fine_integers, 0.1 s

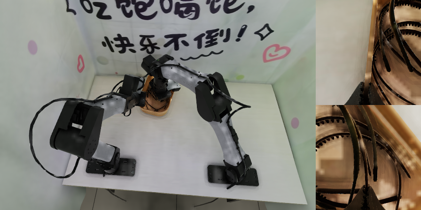R 333 74 39, 4 3 -100, -85 -52 -5, 3. L 326 168 52, 62 -16 -77, -15 -99 8, 6. Camera -177 50 824, 51 3 -86, 7 -100 1
33283,7413,3868,-26997,15174,-331,264,32620,16780,5180,28367,-1674,10017,609

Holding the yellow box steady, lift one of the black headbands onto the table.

33206,7414,3467,-27063,15270,-274,0,32618,16780,5169,28376,-1674,10000,368
